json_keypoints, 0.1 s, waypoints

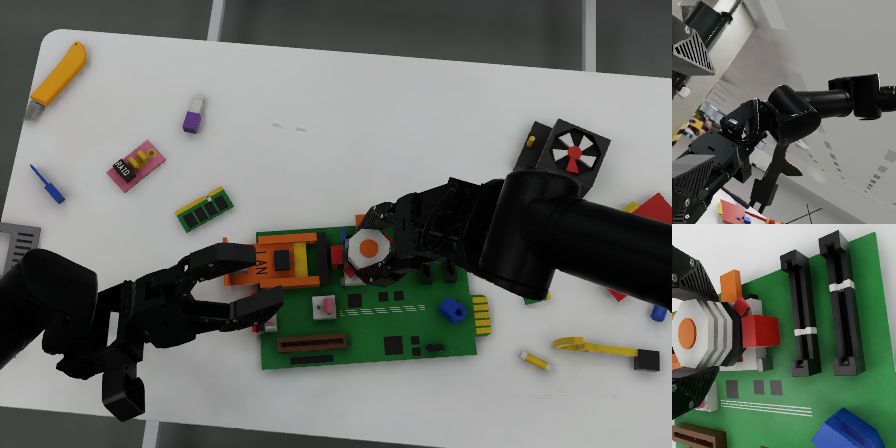R 446 27 58, -1 50 -87, -100 -4 0, 56. L 356 142 223, 34 -90 27, -35 -39 -85, 72. Camera 128 38 1158, 31 3 -95, 10 -99 0
{"right": {"points": [447.5, -32.6, 161.7, 483.6, 28.9, 58.0, 407.7, 26.1, 57.7]}, "left": {"points": [315.6, 250.2, 190.4, 340.3, 124.3, 184.2, 372.5, 160.3, 262.4]}}

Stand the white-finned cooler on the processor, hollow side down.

{"right": {"points": [447.7, -32.3, 160.8, 490.3, 29.4, 57.0, 401.1, 26.2, 56.9]}, "left": {"points": [315.7, 250.4, 191.5, 340.0, 124.3, 183.5, 372.5, 159.8, 263.1]}}
